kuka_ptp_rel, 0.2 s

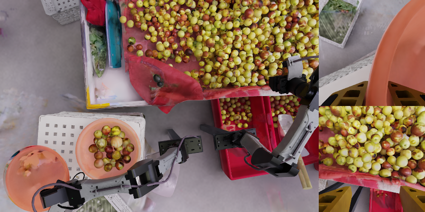R joints -37 78 84 -76 -19 -39, 261 -262 370, 46 6 -88, 10 -99 -2, 50. L joints 96 121 107 -43 -14 -49, -104 665 271, -32 50 -81, 55 79 27, 16. Camera 204 241 1312, 1 -3 -100, -13 -99 2

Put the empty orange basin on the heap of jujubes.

R: GRIP(50.3)
L: PTP_REL {A1 0.14, A2 0.09, A3 0.07, A4 -0.18, A5 0.29, A6 0.02}
L: GRIP(0.0)
